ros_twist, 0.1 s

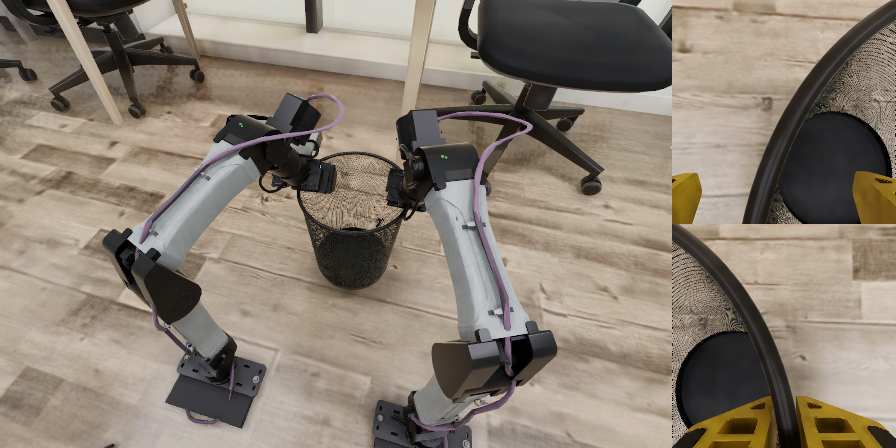R 354 -103 334, 57 7 -82, 5 -100 -5, 9. L 359 112 320, 56 -10 -82, 0 -99 12, 75. Camera -124 -79 810, 61 17 -78, 26 -96 0

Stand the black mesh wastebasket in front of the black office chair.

right_twist: {linear: {x: -0.001, y: 0.006, z: 0.002}, angular: {x: 0.00, y: 0.00, z: 0.00}}
right_gripper: {position: 0.000}
left_twist: {linear: {x: 0.001, y: -0.005, z: -0.002}, angular: {x: 0.02, y: -0.01, z: -0.02}}
left_gripper: {position: 0.075}
